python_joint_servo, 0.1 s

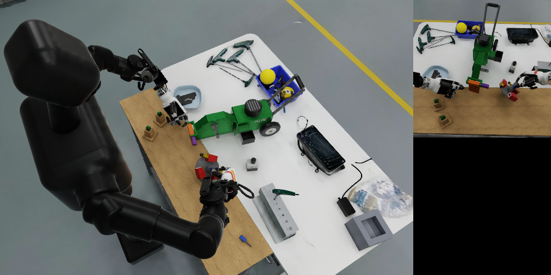R joints 65 -39 -13 87 -25 -10 -12, 378 -126 115, -9 90 -42, 86 -14 -49, 23, tips -40 128 184, -44 174 203, -47 126 145, -65 132 133, -87 137 128. L joints -43 27 -10 -44 12 -43 11, 359 127 102, -10 -99 10, 56 -14 -82, 18, tips 36 111 196, 39 165 208, 41 119 149, 61 124 139, 84 127 136. Camera 92 -569 1270, 24 44 -86, 87 -49 0
right.servo_j([1.129, -0.675, -0.227, 1.523, -0.437, -0.177, -0.215])
right.gripper.move(0.023)
right.move_thumb(-0.040, 0.128, 0.184)
right.move_index(-0.044, 0.174, 0.203)
right.move_middle(-0.047, 0.126, 0.145)
right.move_ring(-0.065, 0.132, 0.133)
right.move_little(-0.087, 0.137, 0.128)
left.servo_j([-0.753, 0.463, -0.173, -0.769, 0.216, -0.751, 0.195])
left.gripper.move(0.018)
left.move_thumb(0.036, 0.111, 0.196)
left.move_index(0.039, 0.165, 0.208)
left.move_middle(0.041, 0.119, 0.149)
left.move_ring(0.061, 0.124, 0.139)
left.move_little(0.084, 0.127, 0.136)

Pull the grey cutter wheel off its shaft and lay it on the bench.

right.servo_j([1.166, -0.674, -0.277, 1.574, -0.577, -0.227, -0.210])
right.gripper.move(0.000)
left.gripper.move(0.022)
left.move_thumb(0.036, 0.112, 0.196)
left.move_index(0.039, 0.164, 0.208)
